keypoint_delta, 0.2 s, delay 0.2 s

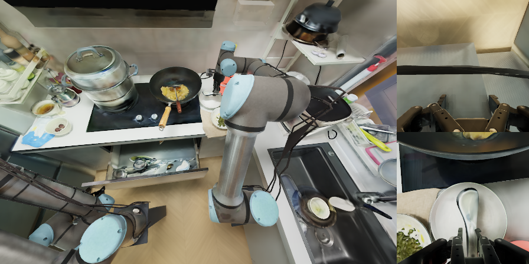R 160 687 677, -7 99 -10, -2 9 100, 23. L -556 892 60, -4 78 62, -100 -1 -5, 78. Camera 773, 6 89 46, 100 -7 0

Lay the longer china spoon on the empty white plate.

R496534502500503523501499477 L500500500505500500496500500
